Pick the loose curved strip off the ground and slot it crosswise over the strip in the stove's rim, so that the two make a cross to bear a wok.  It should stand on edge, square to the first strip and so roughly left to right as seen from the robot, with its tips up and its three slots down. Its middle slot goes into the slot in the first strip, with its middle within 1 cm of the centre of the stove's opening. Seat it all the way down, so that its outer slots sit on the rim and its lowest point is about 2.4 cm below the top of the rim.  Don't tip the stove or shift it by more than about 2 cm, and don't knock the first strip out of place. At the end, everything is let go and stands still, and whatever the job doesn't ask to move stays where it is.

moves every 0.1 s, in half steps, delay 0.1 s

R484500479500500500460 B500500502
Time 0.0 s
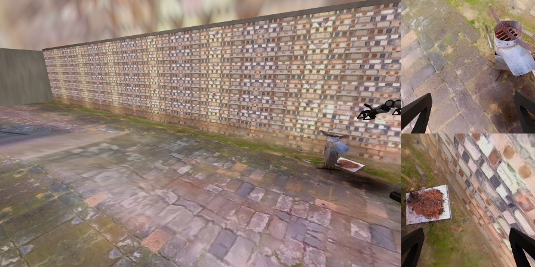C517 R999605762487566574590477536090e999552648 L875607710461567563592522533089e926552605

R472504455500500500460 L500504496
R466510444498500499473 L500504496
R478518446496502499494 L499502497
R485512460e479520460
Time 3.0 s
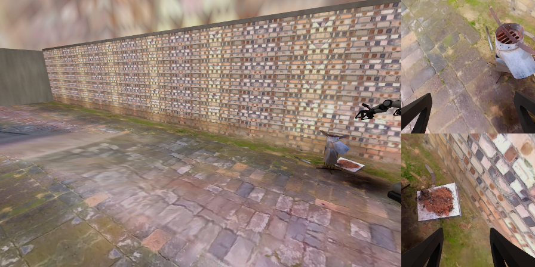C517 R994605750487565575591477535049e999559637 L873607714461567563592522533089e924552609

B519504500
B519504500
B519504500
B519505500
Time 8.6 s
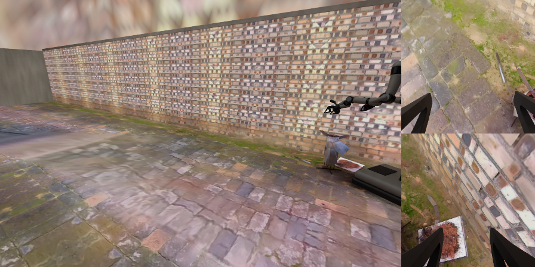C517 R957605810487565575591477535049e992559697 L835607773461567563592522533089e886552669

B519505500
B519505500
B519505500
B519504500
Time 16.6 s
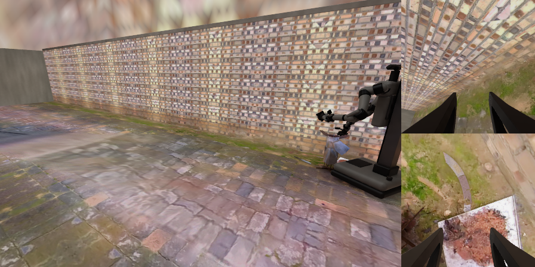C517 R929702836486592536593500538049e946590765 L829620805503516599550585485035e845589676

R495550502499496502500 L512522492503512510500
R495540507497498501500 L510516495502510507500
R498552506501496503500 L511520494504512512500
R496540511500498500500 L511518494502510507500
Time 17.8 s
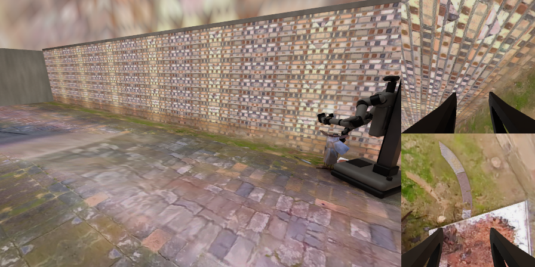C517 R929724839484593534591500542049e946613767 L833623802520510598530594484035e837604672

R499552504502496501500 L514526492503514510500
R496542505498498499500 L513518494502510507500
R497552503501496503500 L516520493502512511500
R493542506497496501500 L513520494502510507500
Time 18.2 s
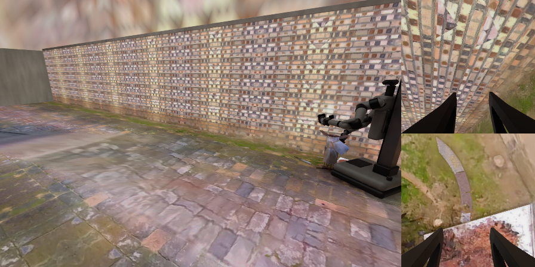C517 R929731840484593534590500543049e946620767 L834624801526509596523596485035e835609671

R497552503502494501500 L514526492503514510500
R495540509500496500500 L513520494502510507500
R496550505501496503500 L516520493502512511500
R496542505497498501500 L510516495502510507500
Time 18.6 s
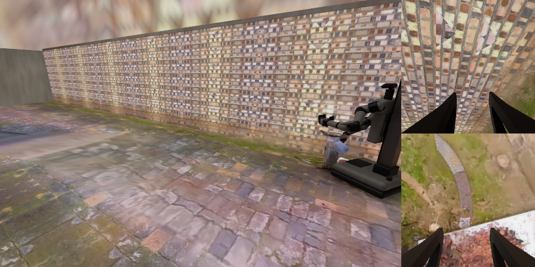C517 R929738841483592534589500545049e946628768 L836626800531508595516598486035e833615671

R497552503502496501500 L516524493503514510500
R495540507500498500500 L513520494502510507500
R497550503501496503500 L513520494504512512500
R497542503497498501500 L512516496503510510500
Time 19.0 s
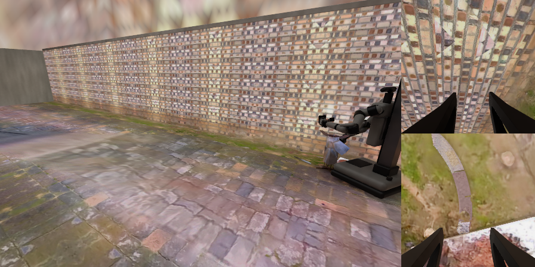C517 R929746841482592534589500546049e947636768 L837627799537508593510599488035e831620671

R497552503500496500500 L515520495502514511500
R493540506498498499500 L510514495501510509500
R491552501499498502500 L513516494505512510500
R492540503 L510514497503508508500
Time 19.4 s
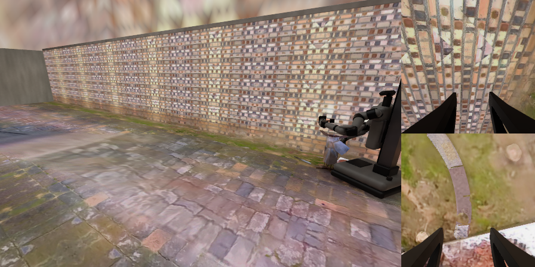C517 R929753842483593533588500547049e947643768 L839629798542508590503599490035e830626671

R490544505 L512516496503510510500
R492540505 L510510497503510510500
R490530503 L520516493506520517500
R490514503 L524526488508528524500
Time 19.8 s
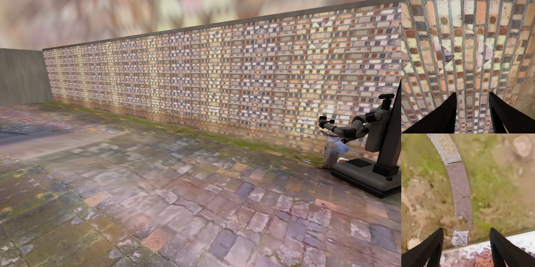C517 R929760842483593533588500547049e947650768 L841631797548509587496600493035e828630673

R490502503 L520520488511526526500
R490500503 L516508491511522521500e489494524
R490500503 L514504492509518516500
R490500503 L505500498505510508500
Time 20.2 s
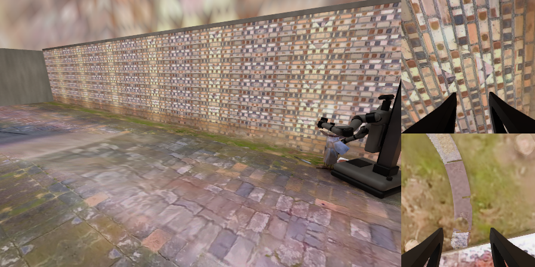C517 R929762842483593533588500547049e947652768 L845635795561513579479598500035e825628677

R493500502 L505500498506510507500
R497502501 L509506493507514509500
R499502502 L509508493506514511500e506528517
L510504495508514512500e509534521
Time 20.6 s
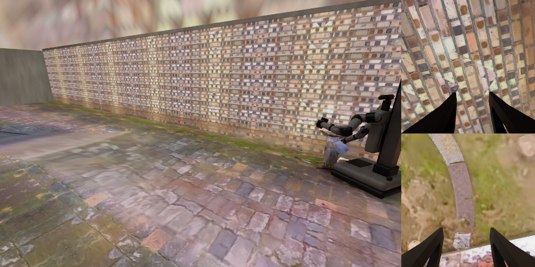C517 R928761842482593533588500548049e946652768 L847636794566515574473596506035e825628679

L507504498505508508500
hold
hold
hold
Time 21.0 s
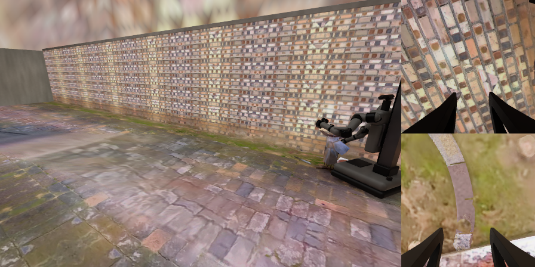C517 R928761842482593533588501548049e946652768 L848637793568517571468594509035e826632681

L500496500
hold
hold
hold
hold
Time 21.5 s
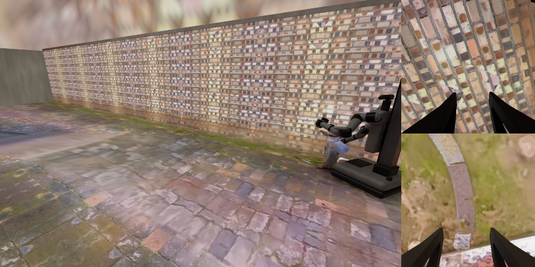C517 R928761842482593533588501548049e946652768 L848637794569516571468594510035e826632681

R499508502502500501500
R497514503
R498516499502500501500
R499520497502500501500 L503506499
R498520499504500501500 L502504501
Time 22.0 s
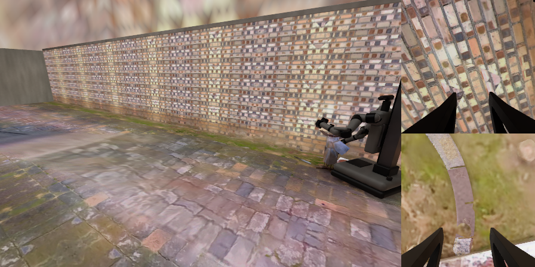C517 R927762843481592535588500548049e946653768 L848636794569515571469595510035e826633681

R500520496 L502504501
R498522493501502503500 L500506500
R497522497503500503500
R499520497
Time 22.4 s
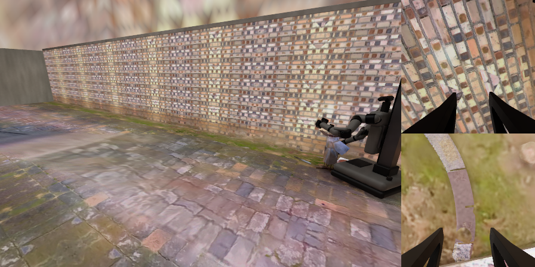C517 R927764844479591537587500548049e946656768 L848637793569516571469594510035e825634681

R500522494502502501500
R500522496
R500520496502502501500
R501522496502502501500
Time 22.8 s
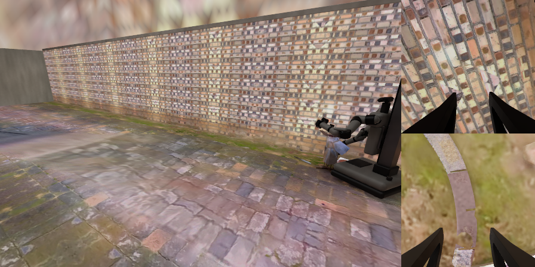C517 R926767844478590539587500549049e946659767 L848637793569516571468594510035e825634681

R501522496503502503500
R502522494
R504524491
R505524493502502501500
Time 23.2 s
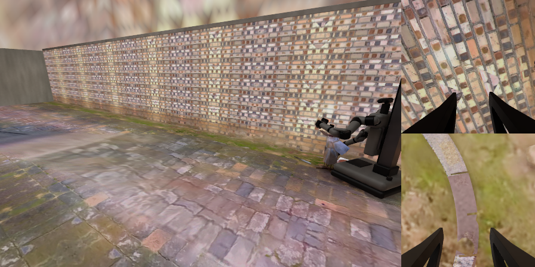C517 R926769845477588541587500549049e946661766 L848637793569516571469594510035e824636681

R504522495
R505524493
R505522498502500501500
R504518500
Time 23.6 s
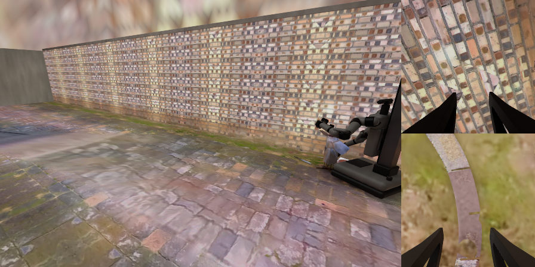C517 R925772844476588541587501549049e946664766 L848637793569516571469594510035e824637681

R505516498502500501500
R505516498
R504516500502502501500
R505516498504502501500
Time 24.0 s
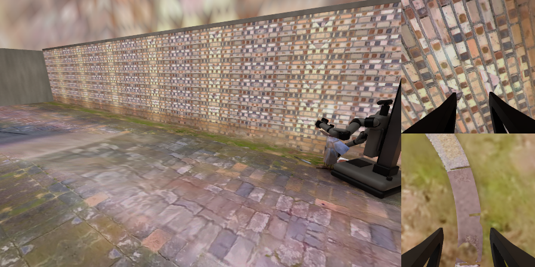C517 R925774844475587543587501549049e947666765 L848637793569516571469594510035e823637681

R506518496
R504518495
R504516500502500501500
R504516500
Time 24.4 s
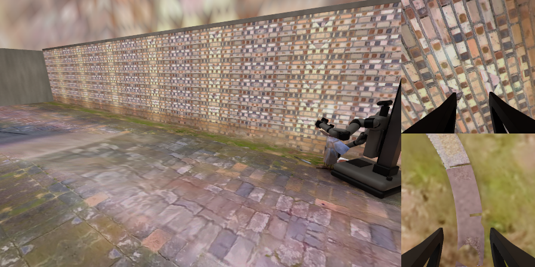C517 R925776844474586544587501548049e947669765 L848637793569516571468594510035e823638681

R505516498
R500500500 B500500500
R500500500500500500500
R499508491
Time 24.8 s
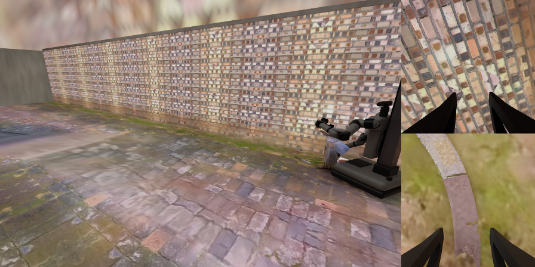C517 R925774847474585547588500548049e946671763 L848637793569516571468594510035e823639681

R496516483
R500506496
R502506494
R502506494
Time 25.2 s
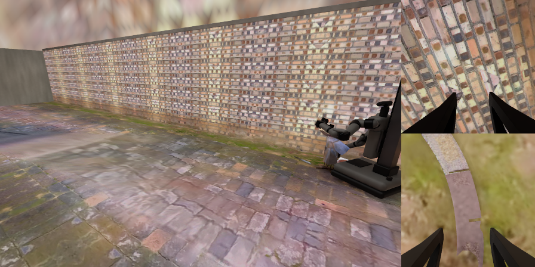C517 R925775845474585546588501548049e946672761 L848637793569516571468594510035e823639681

R503508493
R502512488496500499500
R504510489
R504510491
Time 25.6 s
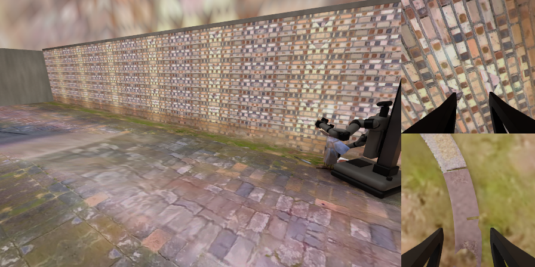C517 R925776845474585546588501547049e946673760 L848637793569516571468594510035e823639681

R503508493
R504510491496498499500
R500500500500500500500
R500500500
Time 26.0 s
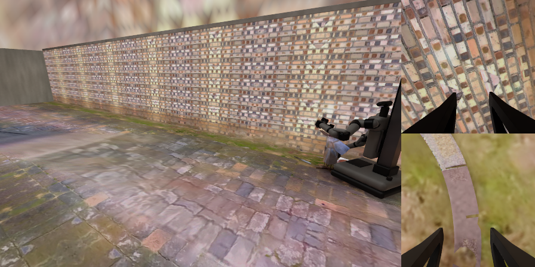C517 R926776845475585546588501547049e946673760 L848637793569516571468594510035e823639681

R501504496
R497508490
R495508492
R496506494498498499460
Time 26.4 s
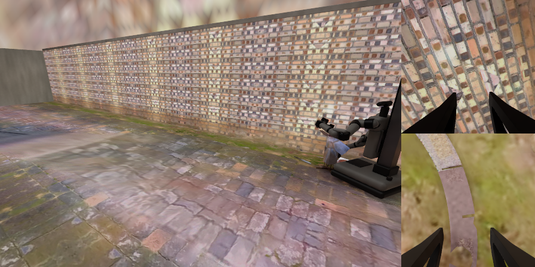C517 R927776845475585547589500547049e947674759 L848637793569516571468594510035e823639681

R497506497498498499460
R498506495498498499465
R500508494498500499485
R500508494
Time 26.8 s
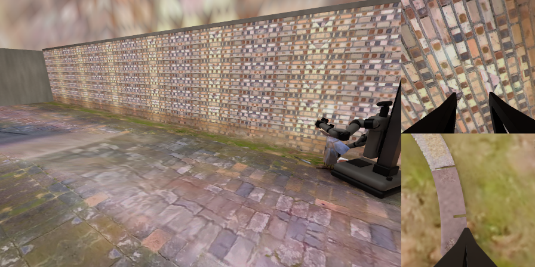C517 R926776845475585546588501547000e946673760 L848637793569516571468594510035e823639681

R501506496
R501506496
R501506496
R501506496
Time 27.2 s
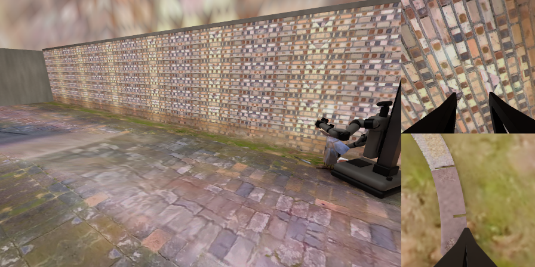C517 R926776845475585546588501547000e946673760 L848637793569516571468594510035e823639681

R501506496
R501504496
R501504496
R501506496
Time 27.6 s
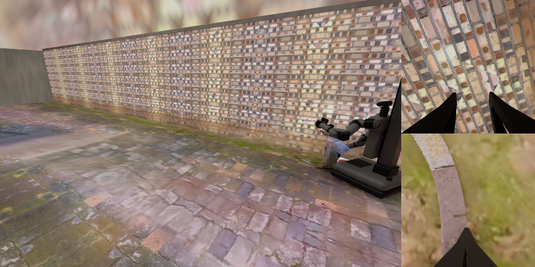C517 R925776845474585547588501547000e946673760 L848637793569516571468594510035e823639681

R501504498
R501504498
R501504498
R503504499
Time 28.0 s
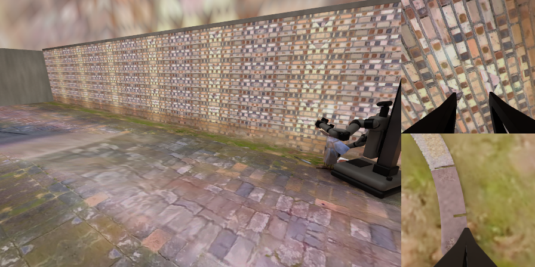C517 R925776845474585546588501547000e946674760 L848637793569516571468594510035e823639681

R501504498
R501494498
R501484498
R491480501501496498540
R476476512503492497540
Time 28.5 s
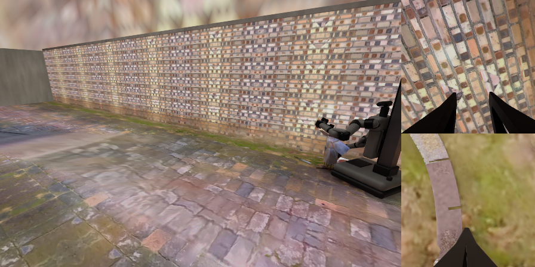C517 R928775844476586545588500547004e946676756 L848637793569516571468594510035e823639681

R469474520506490496534
R474472524507490494513
R476478523507490494500
R478482524506492496500
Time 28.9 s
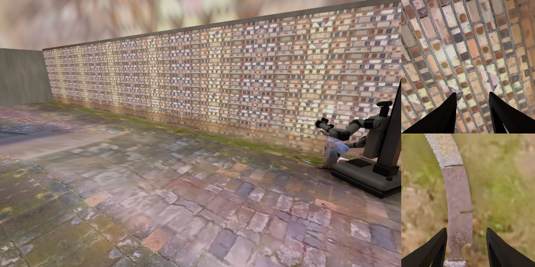C517 R924773844477587544585496552041e945677754 L848637793569516571468594510035e823639681

R482484525506492496500
R481486523507492494500
R480484524508492495500
R479484526508492495500
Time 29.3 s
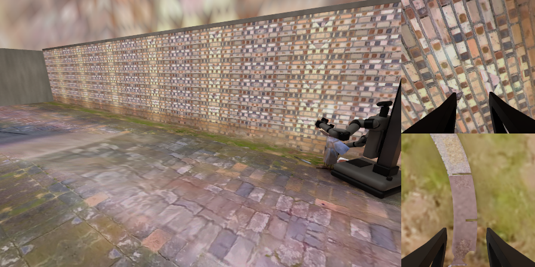C517 R921772845478587544582492557041e945675757 L848637793569516571468594510035e823639681

R485486522505494498500
R490486520
R493486519
R493486519
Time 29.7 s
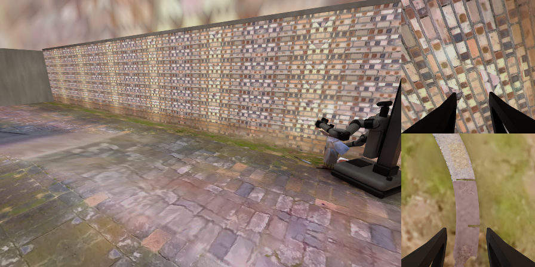C517 R920772846479587544580490559041e944673759 L848637793569516571468594510035e823639681

R492488514
R492490514
R496492511
R496494509
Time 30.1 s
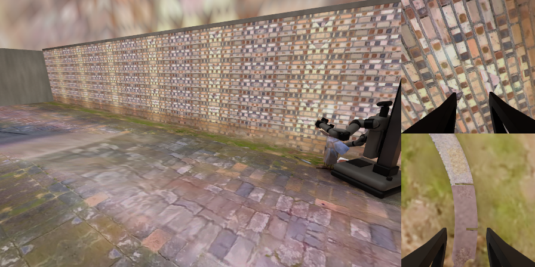C517 R919771847479587545580489559041e944673760 L848637793569516571468594510035e823639681

hold
hold
hold
Re525500512
Re501504498
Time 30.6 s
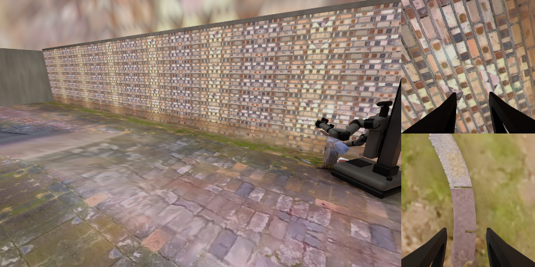C517 R918770848478586545580489559041e944673760 L848637793569516571468594510035e823639681

R514502503e515502506
R501504496e492506493
R493508491e513502505
R500506496e491504495
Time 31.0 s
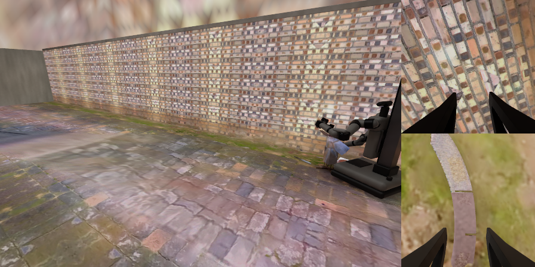C517 R918770848478586546580489559041e945673761 L848637793569516571468594510035e823639681

R506504500e512500507
R500498504e491504495
Re511502504
Re490504492
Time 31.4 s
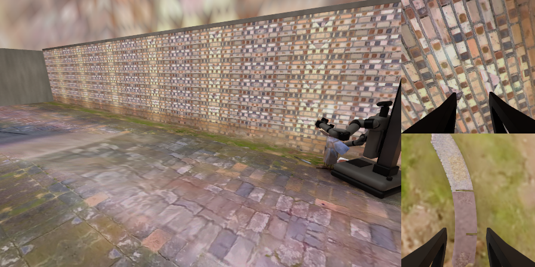C517 R918770849478586546580489559041e945673761 L848637793569516571468594510035e823639681

R506508496e513502505
Re492506493
R503504499e511502504
R497498503e490506492
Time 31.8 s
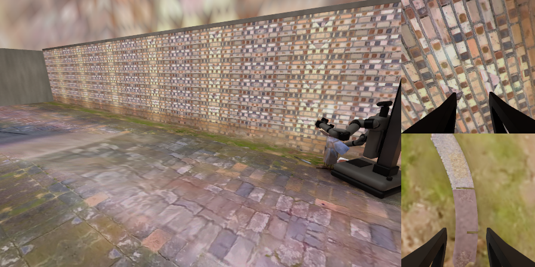C517 R919770848478586545580489559041e945672761 L848637793569516571468594510035e823639681

Re511502504
R501504498e490506492
R507508494e512502502
Re491506490
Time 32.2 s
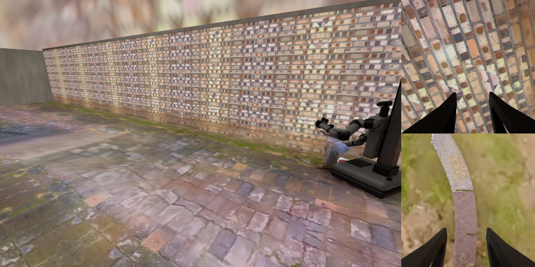C517 R918770848478586546580489559041e945672761 L848637793569516571468594510035e823639681

Re511502504
Re490504494
R503504497e510500506
Re490504494
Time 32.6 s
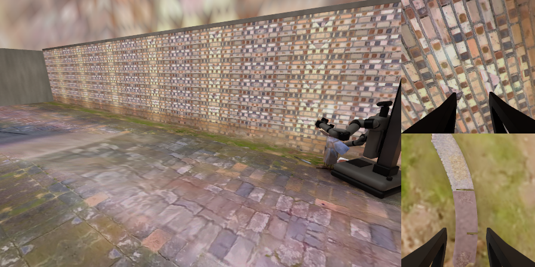C517 R918770848478586546580489559041e945673761 L848637793569516571468594510035e823639681

R503506497e510500506
R500504500e489502496
R501504498e510500506
R497498503e490506492
